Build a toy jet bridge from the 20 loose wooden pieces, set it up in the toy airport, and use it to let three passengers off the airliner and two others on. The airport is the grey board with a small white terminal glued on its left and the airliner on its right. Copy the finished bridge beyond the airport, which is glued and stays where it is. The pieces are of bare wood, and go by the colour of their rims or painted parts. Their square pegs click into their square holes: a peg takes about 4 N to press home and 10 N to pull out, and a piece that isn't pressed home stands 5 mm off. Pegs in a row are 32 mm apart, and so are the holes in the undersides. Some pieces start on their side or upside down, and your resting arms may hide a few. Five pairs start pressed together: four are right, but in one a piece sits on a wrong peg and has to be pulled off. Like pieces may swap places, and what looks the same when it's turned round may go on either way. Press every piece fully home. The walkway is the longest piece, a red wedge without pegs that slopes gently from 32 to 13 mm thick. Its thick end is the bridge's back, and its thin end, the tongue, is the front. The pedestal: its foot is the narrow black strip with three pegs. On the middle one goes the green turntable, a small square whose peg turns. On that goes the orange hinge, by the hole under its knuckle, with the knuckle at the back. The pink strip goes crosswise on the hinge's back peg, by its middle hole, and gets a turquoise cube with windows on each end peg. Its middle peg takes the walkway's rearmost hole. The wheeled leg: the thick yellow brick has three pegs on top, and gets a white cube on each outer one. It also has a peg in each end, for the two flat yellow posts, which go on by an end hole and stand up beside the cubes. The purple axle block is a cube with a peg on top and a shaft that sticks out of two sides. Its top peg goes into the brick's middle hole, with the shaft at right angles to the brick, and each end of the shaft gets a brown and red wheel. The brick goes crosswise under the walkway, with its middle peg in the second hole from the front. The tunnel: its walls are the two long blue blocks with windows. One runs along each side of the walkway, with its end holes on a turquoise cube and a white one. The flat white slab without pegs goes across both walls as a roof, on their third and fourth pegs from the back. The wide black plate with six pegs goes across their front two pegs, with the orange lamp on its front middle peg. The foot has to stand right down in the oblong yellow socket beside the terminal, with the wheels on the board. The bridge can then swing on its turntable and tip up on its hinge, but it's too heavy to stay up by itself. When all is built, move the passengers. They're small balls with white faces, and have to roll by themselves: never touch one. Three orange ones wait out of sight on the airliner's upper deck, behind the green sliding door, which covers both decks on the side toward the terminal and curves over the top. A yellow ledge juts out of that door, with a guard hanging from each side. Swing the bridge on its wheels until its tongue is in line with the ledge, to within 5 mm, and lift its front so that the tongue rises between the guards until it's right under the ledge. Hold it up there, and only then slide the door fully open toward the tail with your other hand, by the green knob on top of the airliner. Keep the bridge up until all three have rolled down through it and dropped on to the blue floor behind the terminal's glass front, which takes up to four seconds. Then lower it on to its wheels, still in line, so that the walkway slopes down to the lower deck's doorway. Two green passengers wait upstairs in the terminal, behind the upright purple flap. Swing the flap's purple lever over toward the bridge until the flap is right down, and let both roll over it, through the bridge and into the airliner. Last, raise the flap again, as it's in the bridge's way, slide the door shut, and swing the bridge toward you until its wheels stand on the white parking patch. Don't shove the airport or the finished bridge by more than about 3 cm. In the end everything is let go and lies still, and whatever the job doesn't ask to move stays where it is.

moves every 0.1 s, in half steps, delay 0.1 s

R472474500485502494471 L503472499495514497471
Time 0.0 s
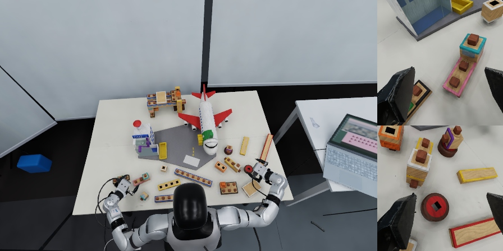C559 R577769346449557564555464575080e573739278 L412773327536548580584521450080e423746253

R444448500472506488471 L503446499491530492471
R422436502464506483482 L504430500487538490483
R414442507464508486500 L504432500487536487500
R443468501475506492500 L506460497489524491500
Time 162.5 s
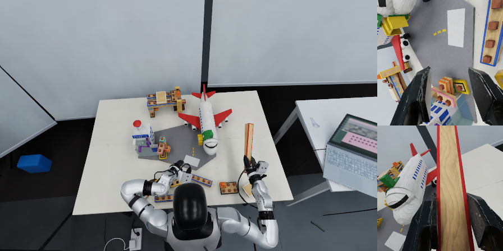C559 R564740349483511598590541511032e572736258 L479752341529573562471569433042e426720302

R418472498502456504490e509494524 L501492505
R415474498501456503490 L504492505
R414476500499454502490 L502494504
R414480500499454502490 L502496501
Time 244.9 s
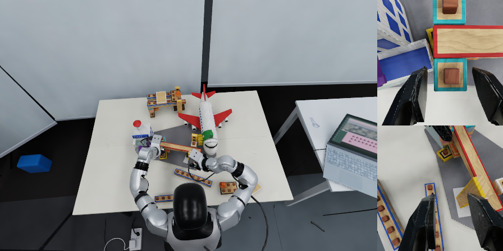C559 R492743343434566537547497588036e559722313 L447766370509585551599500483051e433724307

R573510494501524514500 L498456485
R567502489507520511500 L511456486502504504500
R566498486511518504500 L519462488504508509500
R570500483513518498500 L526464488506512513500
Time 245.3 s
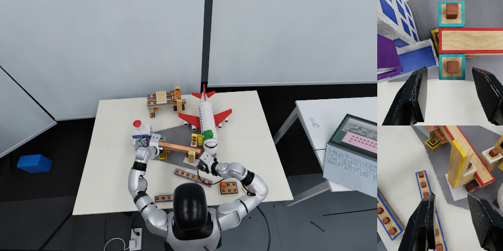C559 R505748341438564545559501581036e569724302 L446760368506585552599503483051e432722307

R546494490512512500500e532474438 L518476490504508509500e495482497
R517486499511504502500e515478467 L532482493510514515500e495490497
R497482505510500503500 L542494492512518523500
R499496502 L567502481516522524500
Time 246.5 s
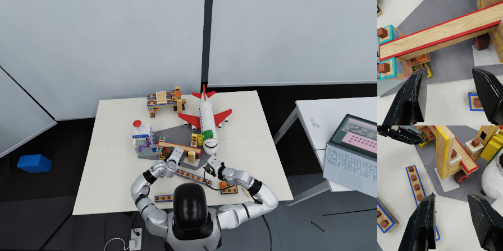C559 R512747340441561552564496577036e574721292 L472760356506570571589529464051e433734304

L569518450515508486500
L563520449514504485500
L561522448513504482500
L559522444511502478500
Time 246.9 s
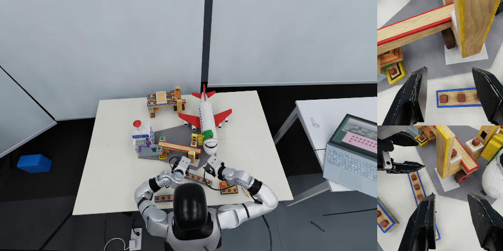C559 R512747340441561552564497577036e574721292 L483764347515564576590523463051e436743300

L551524444510498476500
L546522446510498476500
L533512464507498483500
L530508469506500485500
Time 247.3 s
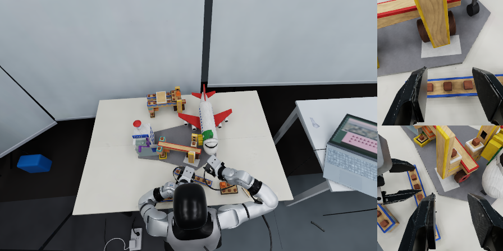C559 R512747340441561552564497577036e574721292 L491768338521558579593513465051e439753294

L527510470504500486500
L527514467502500485500
L524510472503502488500
L521510476502502489500
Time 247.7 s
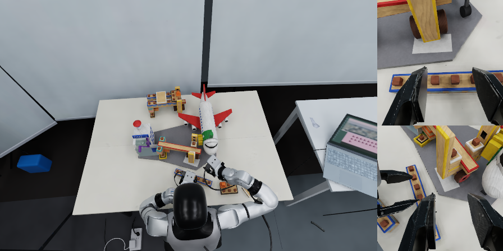C559 R512747340441561552564497577036e574721292 L494769334524554581594507468051e440757289

L520508477501502491500
L520508477501502491500
L520508477501502491500
L519508476500502493500
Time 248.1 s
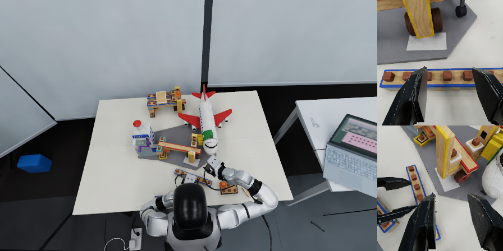C559 R512747340441561552564497577036e574721292 L495771332525552582595504469051e441759286

L517506480500504493500
L515504483499504495500
L513502487e508510486
L510502487
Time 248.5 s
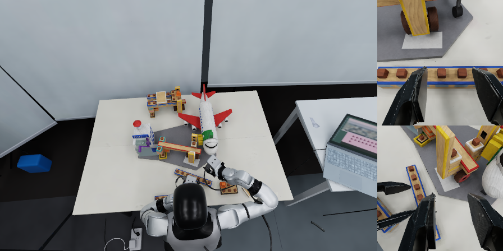C559 R512747340441561552564497577036e574721292 L497771330526550582595501469051e441760284

L508502491
L507500492
L507502492
L505502491
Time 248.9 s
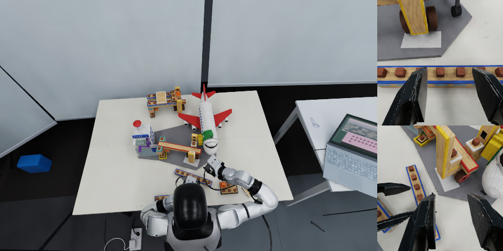C559 R512747340441561552564497577036e574721292 L497771330527551582595500468051e442760283

L503502495
L502502497
hold
hold
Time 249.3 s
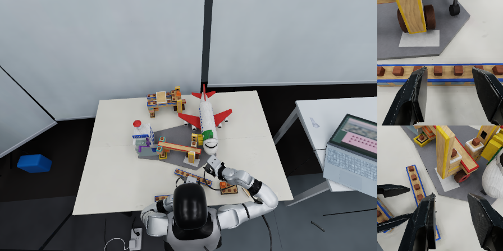C559 R512747340441561552564497577036e574721292 L498771329528551582595500468051e442761283

hold
hold
L506522513
L511544525
L508552530
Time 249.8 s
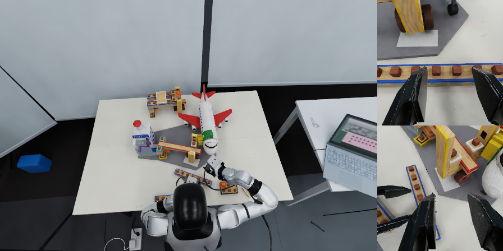C559 R512747340441561552564497577036e574721292 L499773330529551581594500467051e442761282

L505544526
L502524515
L500512507
L498504503
